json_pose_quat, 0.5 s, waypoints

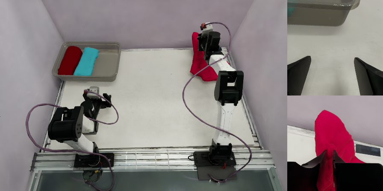R 677 -311 157, 95 11 -29, 15 -98 14, 9. L 351 291 67, 98 -12 -18, -11 -99 9, 82. Camera -174 27 956, 51 2 -86, -1 -100 -3
{"right": {"position": [0.677, -0.311, 0.157], "rotation": [0.011, 0.796, 0.103, 0.596], "gripper": 0.009}, "left": {"position": [0.351, 0.291, 0.067], "rotation": [0.070, 0.767, -0.013, 0.638], "gripper": 0.082}}

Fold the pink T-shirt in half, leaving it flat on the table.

{"right": {"position": [0.661, -0.392, 0.206], "rotation": [-0.144, 0.689, -0.038, 0.709], "gripper": 0.000}, "left": {"position": [0.352, 0.291, 0.067]}}
